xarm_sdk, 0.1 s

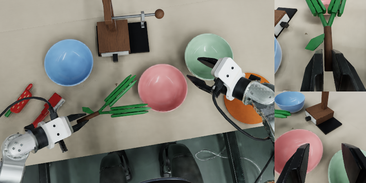R 308 -136 142, 59 68 -43, 77 -64 3, 44. L 229 153 84, 32 -81 -49, -95 -30 -13, 10. Camera 146 27 816, 19 -2 -98, -12 -99 0
right.set_servo_cartesian([308.0, -135.7, 142.4, 176.3, -64.2, 53.4])
right.set_gripper_position(457)
left.set_servo_cartesian([229.0, 153.0, 84.4, -164.7, -59.8, -85.8])
left.set_gripper_position(106)

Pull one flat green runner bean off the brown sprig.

right.set_servo_cartesian([271.8, -103.4, 137.2, 170.0, -54.2, 76.9])
right.set_gripper_position(451)
left.set_servo_cartesian([242.2, 99.1, 85.8, -166.8, -61.0, -84.6])
left.set_gripper_position(0)
